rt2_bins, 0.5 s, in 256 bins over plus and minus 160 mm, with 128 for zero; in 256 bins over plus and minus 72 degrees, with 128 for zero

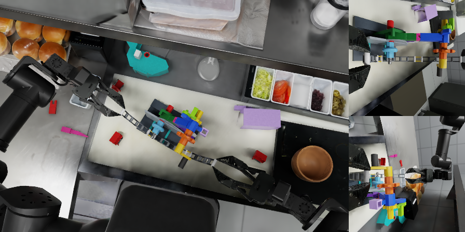R 242 -120 252, 29 91 -30, 95 -30 -1, 23. L 352 226 180, -24 -77 -59, -96 30 0, 24. Camera 153 -9 1110, 23 6 -97, 23 -97 0

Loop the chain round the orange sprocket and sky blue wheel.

0 135 126 128 128 128 128 227 136 126 128 127 128 128 227
